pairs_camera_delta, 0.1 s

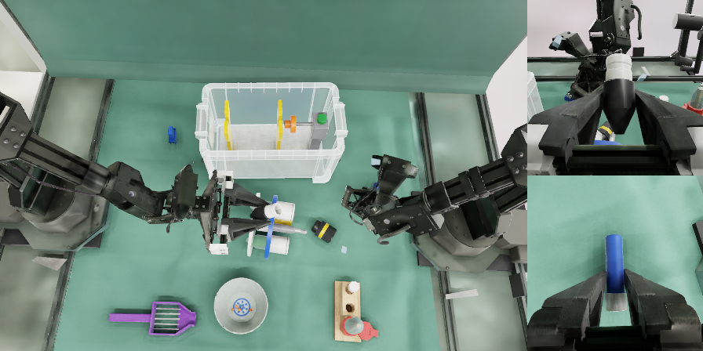R 267 55 958, 19 -17 97, 95 29 -13, 16. L 0 70 735, 100 3 -2, -4 91 -40, 25. Camera 924, 1 -40 -92

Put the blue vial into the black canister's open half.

R: position x=-24 y=-6 z=-45 rotation rx=-4.4 ry=-2.4 rz=-10.5 grip=-16 | L: rotation rx=+0.0 ry=-0.1 rz=-0.1 grip=-25
